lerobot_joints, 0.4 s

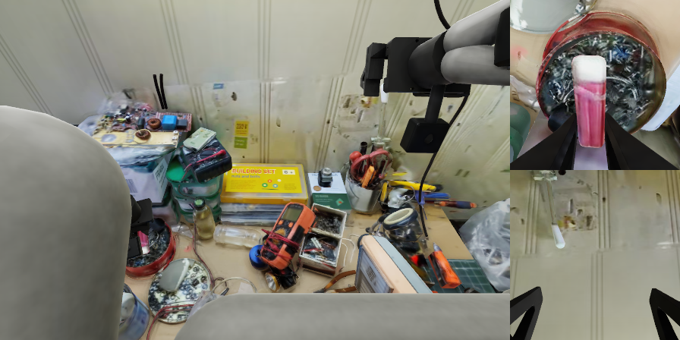R joints 43 107 108 -140 -6 -33 -70, 448 -156 490, 79 -1 -62, 2 100 1, 89. L joints -37 71 -56 -92 -64 -42 -35, 401 362 103, 6 2 -100, -34 94 0, 23. Torso joints 560. Base. Camera 64 62 681, 70 1 -72, 0 -100 -1
{"right_j1.pos": 42.8, "right_j2.pos": 107.4, "right_j3.pos": 108.3, "right_j4.pos": -140.3, "right_j5.pos": -5.9, "right_j6.pos": -33.1, "right_j7.pos": -69.6, "right_grip.pos": 99, "left_j1.pos": -36.7, "left_j2.pos": 70.8, "left_j3.pos": -56.4, "left_j4.pos": -91.6, "left_j5.pos": -63.5, "left_j6.pos": -42.3, "left_j7.pos": -35.3, "left_grip.pos": 25, "t1.pos": 560.0, "forward.pos": 0.0, "left.pos": 0.0, "turn_left.pos": 0.0}

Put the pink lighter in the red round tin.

{"right_j1.pos": 42.8, "right_j2.pos": 107.4, "right_j3.pos": 108.3, "right_j4.pos": -140.3, "right_j5.pos": -5.9, "right_j6.pos": -33.1, "right_j7.pos": -69.6, "right_grip.pos": 99, "left_j1.pos": -30.0, "left_j2.pos": 64.3, "left_j3.pos": -44.7, "left_j4.pos": -78.5, "left_j5.pos": -78.4, "left_j6.pos": -50.4, "left_j7.pos": -25.6, "left_grip.pos": 0, "t1.pos": 560.0, "forward.pos": 0.0, "left.pos": 0.0, "turn_left.pos": 0.0}
